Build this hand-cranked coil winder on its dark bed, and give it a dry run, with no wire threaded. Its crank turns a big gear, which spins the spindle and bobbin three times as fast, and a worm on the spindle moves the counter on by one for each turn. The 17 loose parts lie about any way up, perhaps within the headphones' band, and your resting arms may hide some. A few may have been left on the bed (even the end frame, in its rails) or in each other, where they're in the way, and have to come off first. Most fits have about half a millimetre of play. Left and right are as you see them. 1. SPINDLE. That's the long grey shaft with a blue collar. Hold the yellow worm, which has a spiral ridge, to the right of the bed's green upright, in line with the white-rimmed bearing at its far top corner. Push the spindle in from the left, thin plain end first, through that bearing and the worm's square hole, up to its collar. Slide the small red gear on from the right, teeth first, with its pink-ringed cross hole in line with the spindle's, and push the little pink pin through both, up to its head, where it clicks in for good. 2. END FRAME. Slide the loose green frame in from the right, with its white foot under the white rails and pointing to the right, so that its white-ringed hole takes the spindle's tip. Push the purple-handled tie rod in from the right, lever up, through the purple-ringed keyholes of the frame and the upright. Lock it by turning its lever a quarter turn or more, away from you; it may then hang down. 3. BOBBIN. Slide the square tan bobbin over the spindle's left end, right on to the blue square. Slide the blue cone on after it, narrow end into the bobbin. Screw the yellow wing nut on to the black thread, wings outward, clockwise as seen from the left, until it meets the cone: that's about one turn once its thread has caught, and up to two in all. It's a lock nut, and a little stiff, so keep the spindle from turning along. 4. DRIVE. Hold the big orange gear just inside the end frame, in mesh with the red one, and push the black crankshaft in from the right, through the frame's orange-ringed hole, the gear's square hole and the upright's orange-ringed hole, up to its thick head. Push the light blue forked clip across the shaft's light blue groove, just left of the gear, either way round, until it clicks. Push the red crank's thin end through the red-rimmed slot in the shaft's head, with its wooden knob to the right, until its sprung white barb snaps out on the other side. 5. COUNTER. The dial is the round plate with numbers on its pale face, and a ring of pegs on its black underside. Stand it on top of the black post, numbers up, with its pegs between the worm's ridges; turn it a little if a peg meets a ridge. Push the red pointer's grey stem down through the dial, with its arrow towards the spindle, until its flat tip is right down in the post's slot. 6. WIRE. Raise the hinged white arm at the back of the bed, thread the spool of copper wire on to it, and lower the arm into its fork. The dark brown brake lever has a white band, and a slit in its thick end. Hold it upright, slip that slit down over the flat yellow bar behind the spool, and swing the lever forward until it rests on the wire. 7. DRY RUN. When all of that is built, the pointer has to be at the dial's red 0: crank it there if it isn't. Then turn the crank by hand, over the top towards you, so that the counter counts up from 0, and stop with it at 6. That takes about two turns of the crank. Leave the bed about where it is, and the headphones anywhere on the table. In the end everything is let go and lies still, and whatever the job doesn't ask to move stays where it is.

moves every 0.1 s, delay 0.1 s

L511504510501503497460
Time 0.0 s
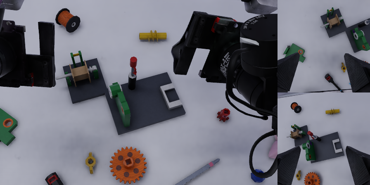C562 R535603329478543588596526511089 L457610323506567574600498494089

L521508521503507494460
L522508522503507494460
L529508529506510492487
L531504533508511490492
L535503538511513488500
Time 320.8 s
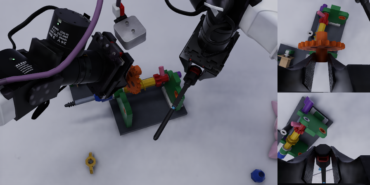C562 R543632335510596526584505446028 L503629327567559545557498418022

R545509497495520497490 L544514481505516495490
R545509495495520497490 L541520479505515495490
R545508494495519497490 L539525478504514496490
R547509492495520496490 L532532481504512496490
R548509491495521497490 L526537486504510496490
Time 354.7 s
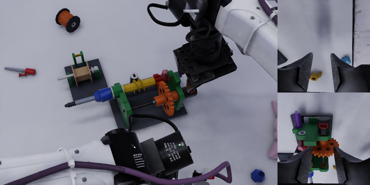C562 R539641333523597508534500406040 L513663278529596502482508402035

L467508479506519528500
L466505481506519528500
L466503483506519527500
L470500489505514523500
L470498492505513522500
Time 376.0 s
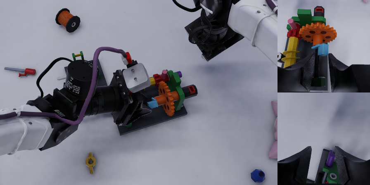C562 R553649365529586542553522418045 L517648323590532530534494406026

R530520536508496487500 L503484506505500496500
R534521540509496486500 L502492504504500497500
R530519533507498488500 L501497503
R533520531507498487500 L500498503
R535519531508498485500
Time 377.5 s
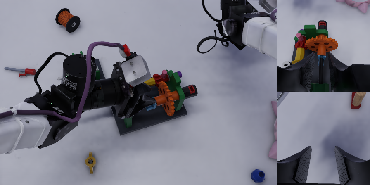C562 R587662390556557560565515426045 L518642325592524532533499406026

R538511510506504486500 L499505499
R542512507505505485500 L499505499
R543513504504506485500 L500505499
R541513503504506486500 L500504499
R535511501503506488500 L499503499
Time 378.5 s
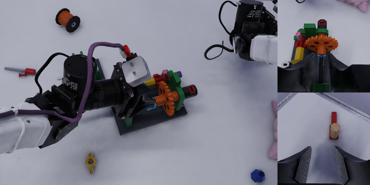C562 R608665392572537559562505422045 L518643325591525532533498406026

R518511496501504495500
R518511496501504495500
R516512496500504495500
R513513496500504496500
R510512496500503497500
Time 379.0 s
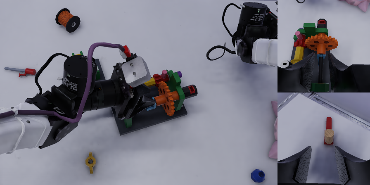C562 R612665392575533558560503420045 L518643325591525532533498406026

R508512497500502498500
R507511497
R507511497
R507511497
R507511496
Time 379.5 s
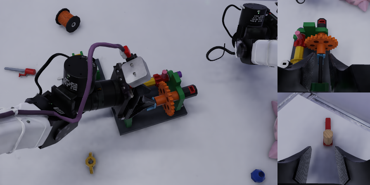C562 R613666392575532557560503420045 L518643325591526532533498406026

R505508497
R502502499
R500498501
R499497502
R499497501
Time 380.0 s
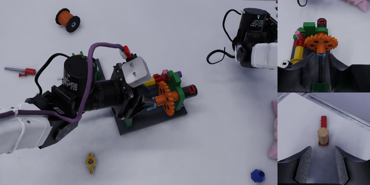C562 R614669390577532556559501419045 L518643325591526532533498406026

R499498501
R499498501
R499498501
R499498501
R499498501
R499498501
R499498501
R499499501
hold
R499498501
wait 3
R506503505500501500493
R511506509499501500493
R512507510499501499494
R515512509
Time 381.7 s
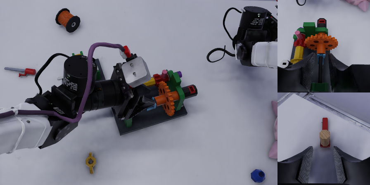C562 R615668392577531556558502419039 L518643325591526532533498406026

R515515505497501500500
R513513506
R511511507
R510509508
R509510508
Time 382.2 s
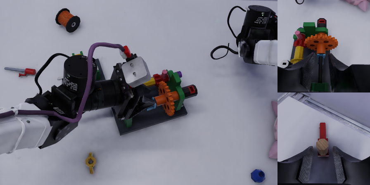C562 R620671394579531554556501417038 L518643325591526532533498406026

R509511507
R508511507
R506509505
R503508504
R501507503
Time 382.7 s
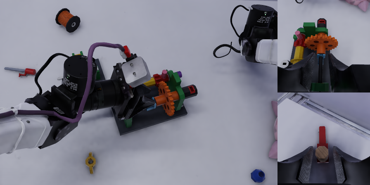C562 R622672395579531553556500417038 L518643325591526532533498406026

R501507503
R501507503
R501506503
R502504502
R501502501
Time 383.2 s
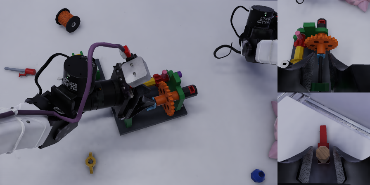C562 R622673396578532554557500418038 L518643325591526532533498406026

hold
hold
hold
R500501500500500499462
R500501500500500499462
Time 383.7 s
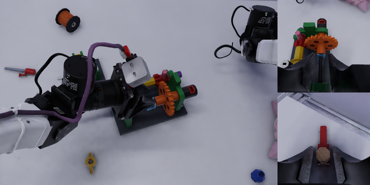C562 R623673396578532554557500418031 L518643325591526532533498406026

R500501500500500500476
R500501500500501500480
R500501500500501500480
R500501499500501500480
hold
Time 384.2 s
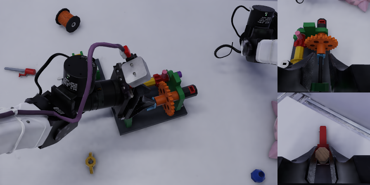C562 R623673397578532554557500418021 L518643325591526532533498406026

hold
R500501498
hold
hold
R500501498
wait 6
R498486500499499500490
R496471500499499501490
R482470502497494508490
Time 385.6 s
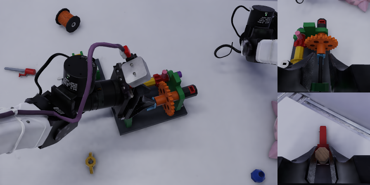C562 R623673396578532554557500418021 L518643325591526532533498406026

R467469505496489514490
R455469506496486520490
R444469508498484524490
R452471509500487520490
R450472504500488521490
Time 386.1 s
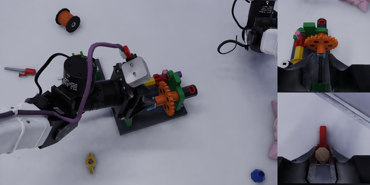C562 R614672394568549555563500422021 L518643325591526532533498406026

R450473500499490523490
R458474499500491520490
R452474494498491521490
R448473489497492522490
R453474490497493520490
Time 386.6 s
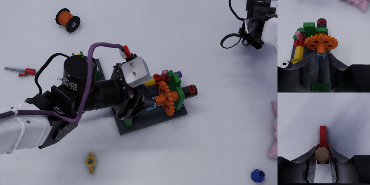C562 R602670392552565555566509426021 L518643325591526532533498406026

R451473485496493522490
R450472482495494523490
R455472482495495521490
R453469478494496522490
R452467475494497522490
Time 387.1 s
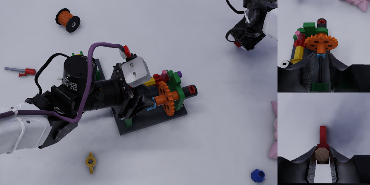C562 R590668386535580549566516426022 L518643325591526532533498406026

R455466476494497521490
R455463473494498521490
R455459473494499521490
R458459474495500520490
R458455472494501520490
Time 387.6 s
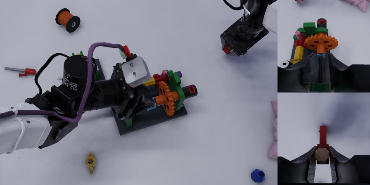C562 R577665375518591536561518423022 L518643325591526532533498406026

R459454470494502520490
R461456469493502519490
R461455466492503519490
R461454464492503519490
R462455465492503518490
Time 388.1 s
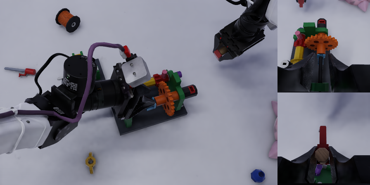C562 R567658365504597523554518417022 L518643325591526532533498406026

R463454462491504518490
R464452461490505518490
R469458468493504516490
R471459469493504515490
R472460469493504515490
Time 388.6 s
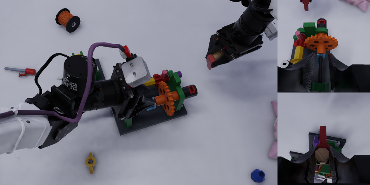C562 R558650353491599509545513412022 L518643325591526532533498406026

R472460468492504514490
R472460467491504514490
R476464475495503512490
R478466476495503512490
R479468477496503511490
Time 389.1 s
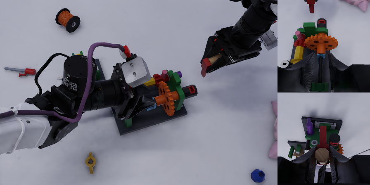C562 R553644345482598499539506408022 L518643325591526532533498406026

R480469477496503511490
R481472480497502510490
R482476481497502509490
R484481482497501509490
R484485481497501509490
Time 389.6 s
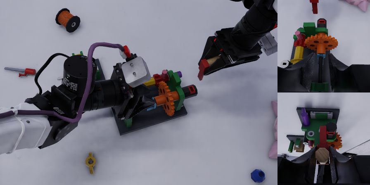C562 R550641341477597495535503406022 L518643325591526532533498406026

R485486480496501509490
R485487480496501508490
R484487482497501508490
R485487483498501508490
R487485486499500507490
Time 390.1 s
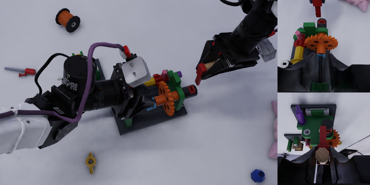C562 R548641338474596491532499405022 L518643325591526532533498406026

R488484490500500507490
R489483491501500507490
R489484491501500507490
R489484491501499507490
R490485492501499506490
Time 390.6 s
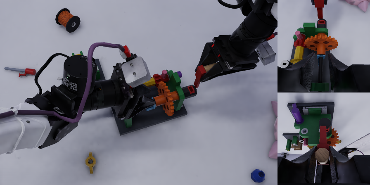C562 R547641337473596490532499405022 L518643325591526532533498406026

R492490494500499504490
R496497496
R499501497
R501503499
R502503500
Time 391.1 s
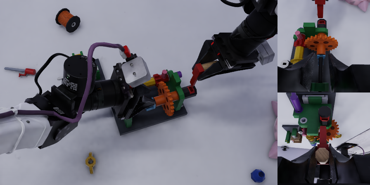C562 R544637335468594491532502405022 L518643325591526532533498406026

R501503500
R501503501
R501503501
R501503501
R501503501
R501503501
R501503501
R501503501
R501503501
R501503501
R501502501
R501502501
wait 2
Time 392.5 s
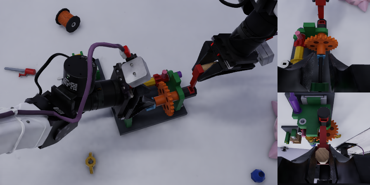C562 R544637335468594490532501405022 L518643325591526532533498406026

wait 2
R500502500
R500505499501501501490
R500505499
R499506499
R499503502502501502490
R498501502503501502490
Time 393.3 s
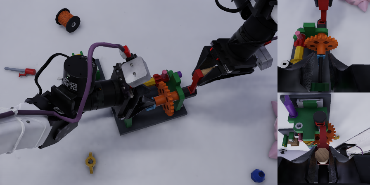C562 R545640334469594488532498405022 L518643325591526532533498406026

R499498502503501502490
R499496502503501502490
R499496502502501502490
R499496502502501502490
R499496501502501502490
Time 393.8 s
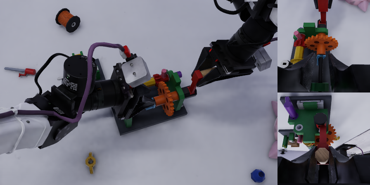C562 R545641334469594488532498405022 L518643325591526532533498406026

R499496501502501502490
R498496501502501502490
R498496502
R498496501
R498496501
R498496501
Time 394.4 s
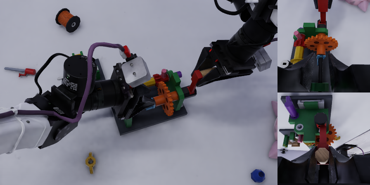C562 R545641334468594489532500405022 L518643325591526532533498406026

R499497500
R499497499
R500497499
R499497498
hold
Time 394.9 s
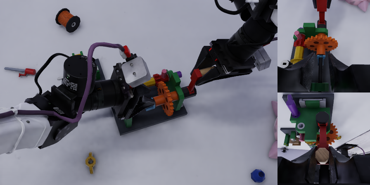C562 R544641334467594490532501405022 L518643325591526532533498406026

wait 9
R502503501
R502504501
R502506501
R502508501
R502510500
R502513500
R502511500
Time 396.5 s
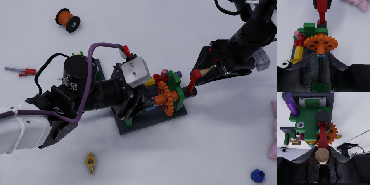C562 R544641334466594490532501405022 L518643325591526532533498406026

R502514500
R501517500
R501519501
R501521501
R501524501
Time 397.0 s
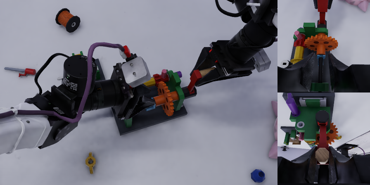C562 R544641334466594492532503405022 L518643325591526532533498406026

R501526502
R501529502497499498490
R500500500500500500490
hold
hold
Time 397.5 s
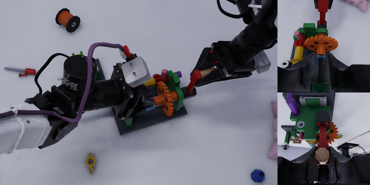C562 R544641334464593492531504405022 L518643325591526532533498406026

R501502501
R501502501
R503501502501499499490
R506500503503499498490
R506500502502499498490
R505500502
R503499501
R503499501
R502499501
R502499502
R502499502
R502499502
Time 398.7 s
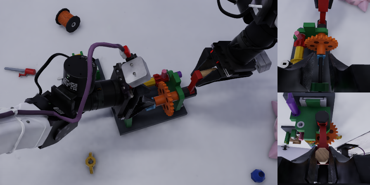C562 R544641334465593493531504405022 L518643325591526532533498406026

R502499502
R501499502
hold
hold
hold
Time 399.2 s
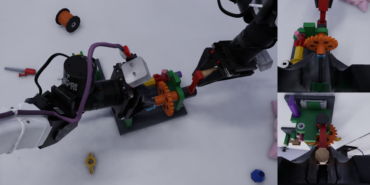C562 R545641334467594494532505406022 L518643325591526532533498406026

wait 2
R498500500
R497501500499501501490
R497501500
R497501500
R498501499
R498501499
R498501499
R497501499
R498501499
R498501499
R498501499
R498501499
R499501499
R499502499
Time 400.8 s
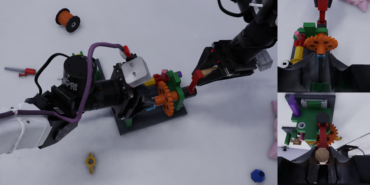C562 R545641334467594494532505405022 L518643325591526532533498406026

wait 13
R500503500
R500505500
R500506500
R500507501
R500508501
R500509501
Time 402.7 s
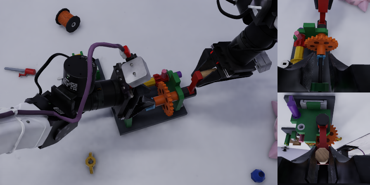C562 R545642334466594494532505405022 L518643325591526532533498406026

R500508501
R500508502
R500510501
R500511501
R500512501
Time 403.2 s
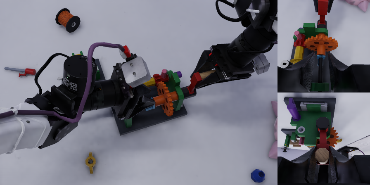C562 R545644334466594494532505405022 L518643325591526532533498406026

R500513502
R501512502
R501512502
R501512502
R500511502
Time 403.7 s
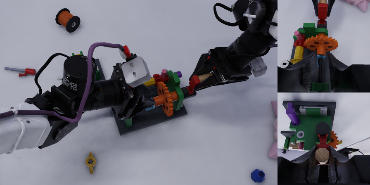C562 R545647334466594494532505405022 L518643325591526532533498406026

R500512502
R500512502
R501512502
R501511502
R502512501499500498490
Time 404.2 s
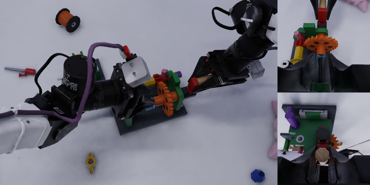C562 R545650335466594494532505405022 L518643325591526532533498406026

R503512501
R503510501
R504508501
R503508500
R503508500
R503508500
R503508500
R503508500
R503508500
R502505501
R501503501500500499490
R501503501500500499514
R501503501500500499513
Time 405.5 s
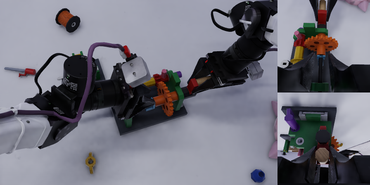C562 R545652335466594493531505405022 L518643325591526532533498406026

R501503501500500499512
R501502501
R501501501
hold
hold
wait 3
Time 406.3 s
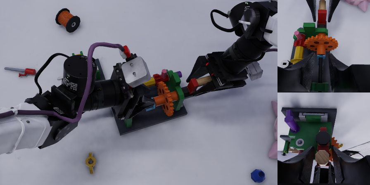C562 R545652335466594493532505405033 L518643325591526532533498406026

hold
hold
R503490501 L492490508500499504500
R507481502 L483480517501499507500
R509474502 L471478524501499510500
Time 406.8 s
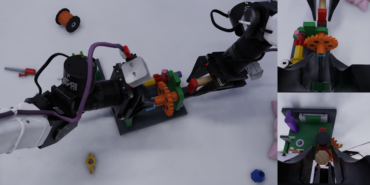C562 R545652335467594493532504405033 L517644325591528532534497406026

R510468504 L464478527502500510500
R511467503 L460489522501502512500
R510470500 L459506514498503514500
R510472499 L460514510496504514500
R509474498 L460515509497505512500
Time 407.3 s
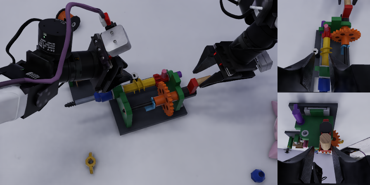C562 R547644337467594494530505405033 L503637338586536537538504408026

R508480498 L472511504497505509500
R505485498 L472511504497506507500
R504491498 L470514503496506507500
R503492499 L463516506496506507500
R503492501 L471516505496504505500
